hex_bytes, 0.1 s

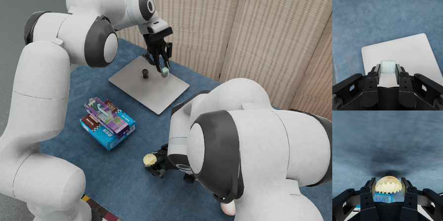R -48 919 479, -66 70 28, -39 0 -92, 45. L -12 834 868, 29 88 -39, -81 1 -59, 27. Camera 943, 0 79 61, 100 0 0

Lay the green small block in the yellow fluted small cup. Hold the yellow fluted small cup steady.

7FB7FF7FE800800800A6F800800800800800800DBA
